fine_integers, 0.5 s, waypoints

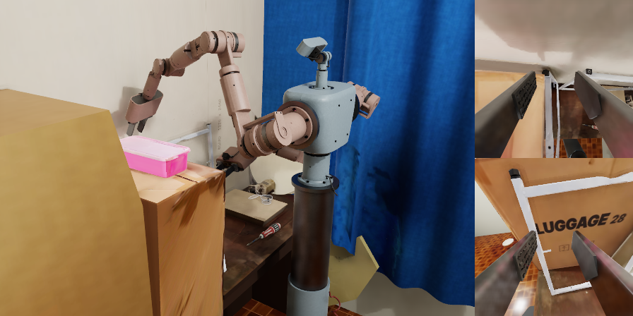R 347 180 415, 3 96 -29, 99 -6 -11, 47. L 656 317 586, 53 -4 -85, 6 -99 8, 51. Camera -676 1445 1089, 55 -76 -34, -81 -59 0
34723,17977,41517,-15078,-13047,-9986,4711,65614,31713,58624,29549,1180,8490,5141

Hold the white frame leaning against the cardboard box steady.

29141,23187,43709,-12419,-13791,-10508,4574,66563,31833,57267,29457,1044,8745,4986
